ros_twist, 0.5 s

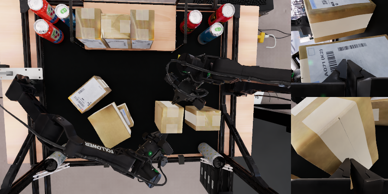R -66 -153 126, -71 46 -53, 66 70 -27, 0. L -185 -130 120, 55 -76 -35, -8 37 -93, 0. Camera 6 6 751, -8 -7 -99, 0 -100 7

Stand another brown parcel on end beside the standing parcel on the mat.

right_twist: {linear: {x: 0.000, y: 0.001, z: -0.060}, angular: {x: 0.05, y: -0.05, z: 0.05}}
right_gripper: {position: 0.000}
left_twist: {linear: {x: -0.001, y: 0.000, z: -0.058}, angular: {x: 0.04, y: 0.00, z: -0.04}}
left_gripper: {position: 0.000}
